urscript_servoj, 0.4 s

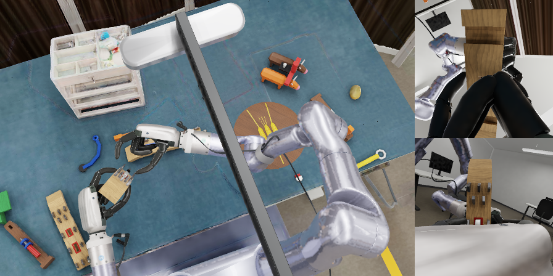R joints 62 -100 14 -71 -98 57 62, 333 124 259, -59 80 9, 78 54 33, 52, tips -16 92 122, -32 130 144, -31 74 86, -43 74 67, -58 71 57. L joints -6 -103 -3 -91 95 90 -20, 315 157 217, 32 -93 18, 86 37 34, 45, tips 23 91 123, 45 125 144, 34 77 77, 47 83 63, 62 81 51. Camera -24 59 1262, 33 -12 -94, -35 -94 0
servoj([1.0773, -1.7467, 0.2525, -1.2380, -1.7126, 0.9998, 1.0894]) # right
rq_move(117) # right
set_thumb([-0.016, 0.092, 0.122]) # right
set_index([-0.032, 0.130, 0.144]) # right
set_middle([-0.031, 0.074, 0.086]) # right
set_ring([-0.043, 0.074, 0.067]) # right
set_little([-0.058, 0.071, 0.057]) # right
servoj([-0.1100, -1.7997, -0.0550, -1.5819, 1.6577, 1.5628, -0.3504]) # left
rq_move(133) # left
set_thumb([0.023, 0.091, 0.123]) # left
set_index([0.045, 0.125, 0.144]) # left
set_middle([0.034, 0.077, 0.077]) # left
set_ring([0.047, 0.083, 0.063]) # left
set_little([0.062, 0.081, 0.051]) # left

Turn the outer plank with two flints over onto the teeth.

servoj([1.0751, -1.7354, 0.2404, -1.2279, -1.7215, 0.9996, 1.1010]) # right
rq_move(102) # right
set_index([-0.032, 0.129, 0.144]) # right
servoj([-0.1083, -1.8031, -0.0609, -1.5806, 1.6615, 1.5734, -0.3565]) # left
rq_move(255) # left
set_thumb([0.023, 0.091, 0.124]) # left
